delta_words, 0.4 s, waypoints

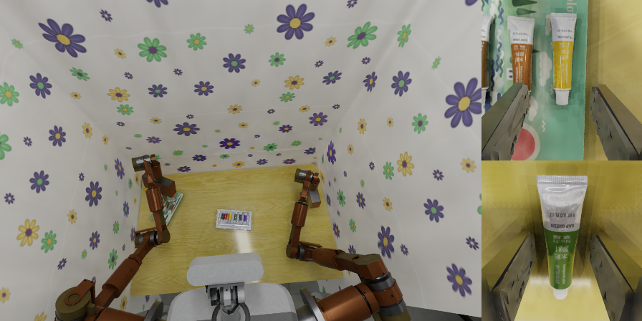R 363 1241 401, 16 99 1, -10 1 99, 27. L -422 1192 387, -11 94 -31, -93 1 38, 30. Camera 1255, -1 89 45, 100 1 0

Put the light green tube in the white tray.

R right 0 tipaway 0 close 22 L right 0 tipaway 0 open 1
